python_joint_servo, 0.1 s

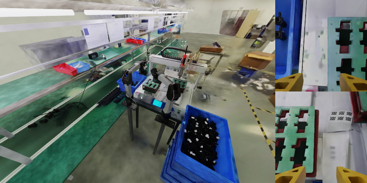R joints 50 86 84 -54 34 38, 305 -6 414, 73 1 -68, 3 -100 1, 33. L joints -2 85 90 -62 -2 -3, 367 223 413, 55 2 -84, 4 -100 0, 39. Camera -639 -262 1052, 66 38 -64, 50 -87 0
right.servo_j([0.879, 1.498, 1.470, -0.942, 0.600, 0.657])
right.gripper.move(0.033)
left.servo_j([-0.035, 1.485, 1.570, -1.084, -0.029, -0.061])
left.gripper.move(0.039)

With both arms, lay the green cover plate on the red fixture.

finish()
